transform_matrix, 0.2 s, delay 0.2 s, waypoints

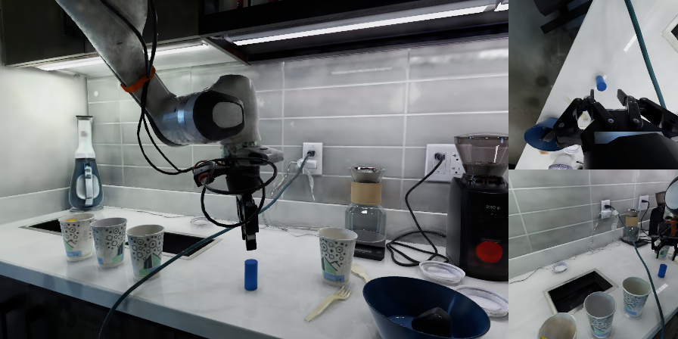R 565 119 107, 9 -2 -100, 36 93 1, 54. Camera 254 -402 327, 52 85 -10, 85 -53 0
matrix: -0.929 0.360 0.089 0.565 0.360 0.933 -0.021 0.119 -0.090 0.013 -0.996 0.107; gripper: 0.054

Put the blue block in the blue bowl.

matrix: -0.938 0.337 0.080 0.569 0.336 0.941 -0.036 0.116 -0.088 -0.007 -0.996 0.100
